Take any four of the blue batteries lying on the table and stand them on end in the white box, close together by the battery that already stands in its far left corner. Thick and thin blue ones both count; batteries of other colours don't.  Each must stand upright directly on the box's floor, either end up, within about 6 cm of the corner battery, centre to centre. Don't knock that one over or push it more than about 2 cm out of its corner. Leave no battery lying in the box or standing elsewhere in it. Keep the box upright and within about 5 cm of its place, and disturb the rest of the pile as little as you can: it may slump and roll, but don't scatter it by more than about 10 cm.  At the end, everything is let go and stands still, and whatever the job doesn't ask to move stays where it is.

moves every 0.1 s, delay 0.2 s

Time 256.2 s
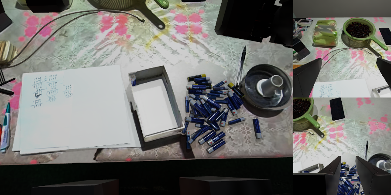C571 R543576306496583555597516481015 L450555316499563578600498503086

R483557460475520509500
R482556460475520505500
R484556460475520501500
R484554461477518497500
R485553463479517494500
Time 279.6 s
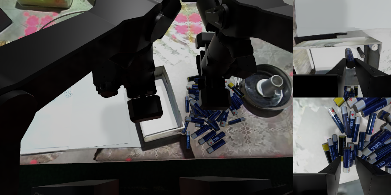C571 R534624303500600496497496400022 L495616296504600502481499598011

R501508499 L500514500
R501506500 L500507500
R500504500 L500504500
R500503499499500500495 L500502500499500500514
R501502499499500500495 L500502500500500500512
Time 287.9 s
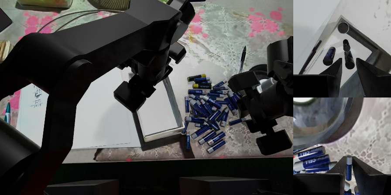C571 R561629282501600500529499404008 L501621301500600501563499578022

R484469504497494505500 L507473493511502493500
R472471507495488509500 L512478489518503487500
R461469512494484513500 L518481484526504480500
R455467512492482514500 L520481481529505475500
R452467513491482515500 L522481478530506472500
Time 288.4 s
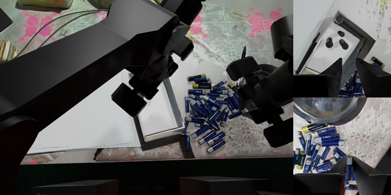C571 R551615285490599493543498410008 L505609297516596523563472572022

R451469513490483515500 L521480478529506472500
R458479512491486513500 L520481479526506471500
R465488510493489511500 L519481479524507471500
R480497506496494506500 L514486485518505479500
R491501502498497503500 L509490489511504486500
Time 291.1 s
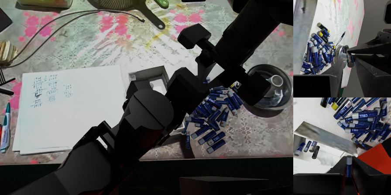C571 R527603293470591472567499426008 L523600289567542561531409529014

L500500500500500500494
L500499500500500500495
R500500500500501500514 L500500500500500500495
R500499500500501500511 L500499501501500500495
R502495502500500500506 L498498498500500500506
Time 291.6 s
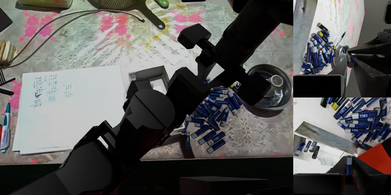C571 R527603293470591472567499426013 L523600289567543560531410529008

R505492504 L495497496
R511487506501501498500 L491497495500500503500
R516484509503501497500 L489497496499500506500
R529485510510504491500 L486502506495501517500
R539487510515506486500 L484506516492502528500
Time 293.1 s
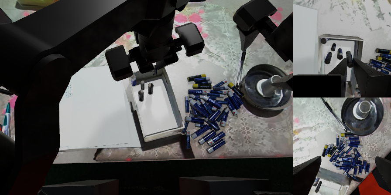C571 R555592300501600507555505417086 L502607307501600500595499532008

hold
hold
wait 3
L500505500
L500509500
L500520500
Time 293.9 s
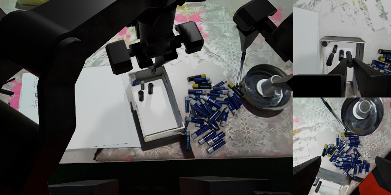C571 R554592300501600506555505417086 L502608307501600499595500532008

L499527500
L499530500
L500529501
L501521501
L500514500
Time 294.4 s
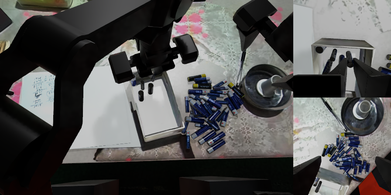C571 R554592300501600506555505417086 L502620307501600499595500532008

L500506500
L499504500
L500502501501501500514
L499502500501500500511
L499502500500500501506
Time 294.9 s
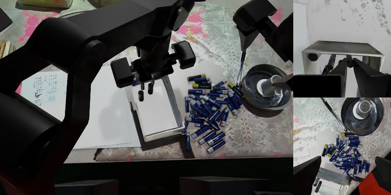C571 R554592300501600506555505417086 L502624307501600500595499532013

hold
hold
hold
hold
L500494500
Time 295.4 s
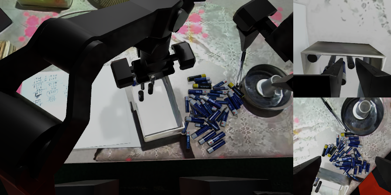C571 R554592300501600506555505417086 L502624307500600500595500531019

L500488500
L498475501
L497466501
L482464502
L468468504
L453468507
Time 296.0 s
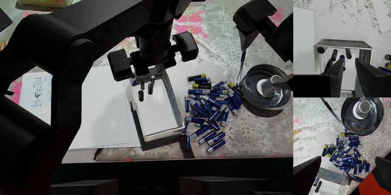C571 R554592300501600506555505417086 L499612308500600500595500531019

L447467507500501500500
L444468508500501501540
L447469507500500501540
L462478505500500500540
L475485503500500500532
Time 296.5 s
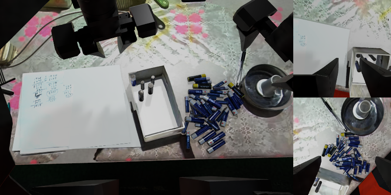C571 R554592300501600506555505417086 L472595312500600500595500531061

L489494501500500500518
L496497501
L501500500
hold
hold
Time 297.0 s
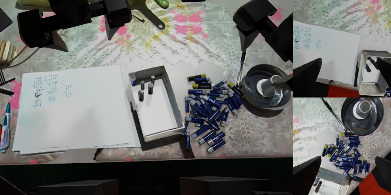C571 R554592300501600506555505417086 L467592313500600500595500532086

hold
hold
hold
hold
hold
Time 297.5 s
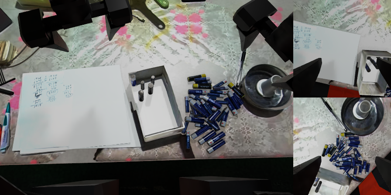C571 R554592300501600506555505417086 L468592313500600500595500531086

hold
hold
hold
hold
hold
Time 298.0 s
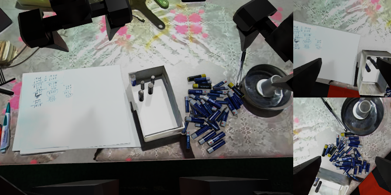C571 R554592300501600506555505417086 L468592313500600500595500531086

hold
hold
hold
hold
hold
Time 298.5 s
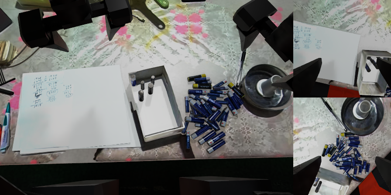C571 R554592300501600506555505417086 L468593313500600500595500531086

done
